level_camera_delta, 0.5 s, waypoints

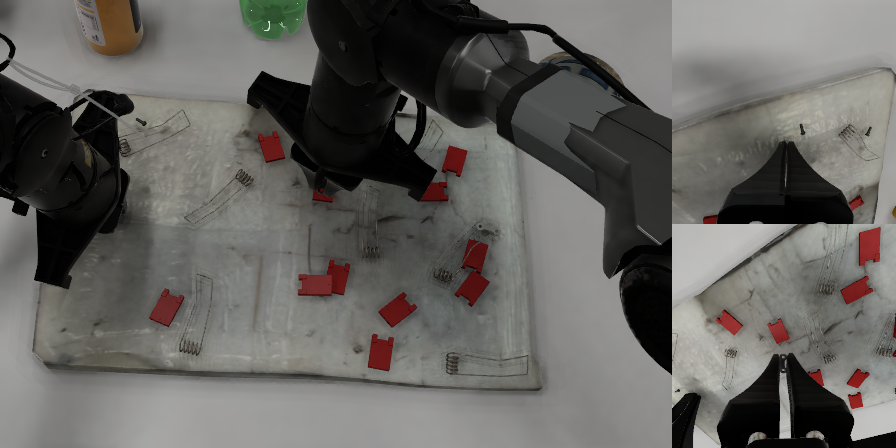R 37 644 361, -8 99 7, 87 10 -48, 6. L -139 683 345, 12 96 26, 23 -28 93, 0. Camera 710, 6 89 44, 100 -7 0

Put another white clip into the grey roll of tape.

R677480587506453488494 L493511490495499502500
